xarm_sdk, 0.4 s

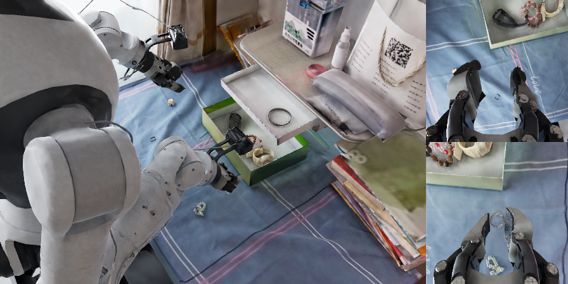R 354 -123 71, 65 1 -76, 1 -100 -1, 20. L 350 147 214, 63 -19 -75, -29 -96 0, 37. Camera -24 -572 920, 37 53 -77, 83 -56 1
right.set_servo_cartesian([353.5, -122.7, 71.3, -179.6, -40.2, 0.5])
right.set_gripper_position(139)
left.set_servo_cartesian([349.7, 146.5, 214.2, 179.6, -41.5, -16.5])
left.set_gripper_position(264)

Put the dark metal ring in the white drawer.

right.set_servo_cartesian([350.3, -123.5, 73.6, -179.8, -40.8, 0.4])
right.set_gripper_position(0)
left.set_servo_cartesian([313.8, 156.5, 156.4, 179.9, -33.3, -16.4])
left.set_gripper_position(270)
